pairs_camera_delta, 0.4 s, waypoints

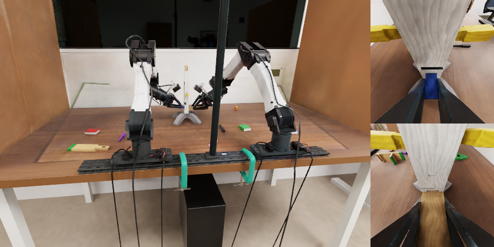R 51 -93 1083, -86 51 8, -12 -36 92, 43. L -31 -98 1070, 85 45 29, 12 36 -93, 22. Camera 378, 0 -93 -36

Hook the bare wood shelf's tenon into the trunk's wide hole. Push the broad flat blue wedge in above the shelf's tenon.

R: position x=-14 y=-10 z=-8 rotation rx=+1.3 ry=-2.6 rz=+2.0 grip=+37 | L: position x=+0 y=+0 z=+1 grip=+37
